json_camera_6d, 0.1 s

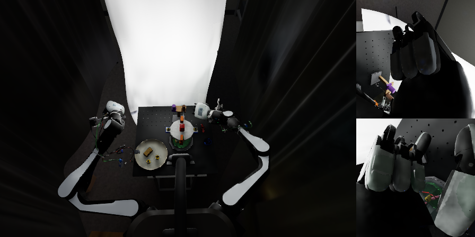R 168 -37 1305, -2 33 94, 92 38 -12, 39, tips 40 103 69, 43 42 78, 23 76 1, 39 72 -12, 53 71 -25. L -362 20 1103, -1 54 84, -5 -84 54, 94, tips 28 -133 77, 31 -13 89, 15 -76 10, 31 -76 -4, 44 -76 -15. Camera 1157, 1 -54 -84
{"right": {"position": [0.168, -0.037, 1.305], "rotation": [0.402, -0.862, 0.310, 0.916, 0.384, -0.120], "gripper": 0.039, "thumb": [0.040, 0.103, 0.069], "index": [0.043, 0.042, 0.078], "middle": [0.023, 0.076, 0.001], "ring": [0.039, 0.072, -0.012], "little": [0.053, 0.071, -0.025]}, "left": {"position": [-0.362, 0.020, 1.103], "rotation": [-0.998, 0.036, -0.041, -0.053, -0.839, 0.541], "gripper": 0.094, "thumb": [0.028, -0.133, 0.077], "index": [0.031, -0.013, 0.089], "middle": [0.015, -0.076, 0.010], "ring": [0.031, -0.076, -0.004], "little": [0.044, -0.076, -0.015]}}

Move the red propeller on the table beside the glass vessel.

{"right": {"position": [0.177, -0.020, 1.337], "rotation": [0.250, -0.914, 0.321, 0.968, 0.224, -0.116], "gripper": 0.037, "thumb": [0.040, 0.103, 0.069], "index": [0.043, 0.042, 0.078], "middle": [0.023, 0.076, 0.001], "ring": [0.039, 0.072, -0.012], "little": [0.053, 0.071, -0.025]}, "left": {"position": [-0.362, 0.020, 1.103], "rotation": [-0.999, 0.035, -0.040, -0.051, -0.840, 0.541], "gripper": 0.094, "thumb": [0.028, -0.133, 0.077], "index": [0.031, -0.013, 0.089], "middle": [0.015, -0.076, 0.010], "ring": [0.031, -0.076, -0.004], "little": [0.044, -0.076, -0.015]}}
